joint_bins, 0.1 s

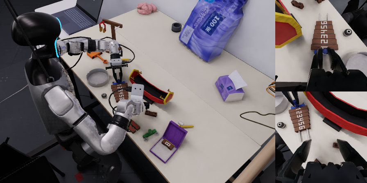R joints -28 -49 20 -21 31 61 36, 299 -104 49, 37 55 -75, 82 -57 -1, 70. L joints -57 42 -53 41 -20 -15 -84, 296 90 32, -22 -65 -73, -95 31 0, 14. Camera -8 -657 851, 32 58 -75, 88 -48 0

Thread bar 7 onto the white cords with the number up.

135 130 121 140 127 115 128 220 128 128 128 128 128 128 128 0
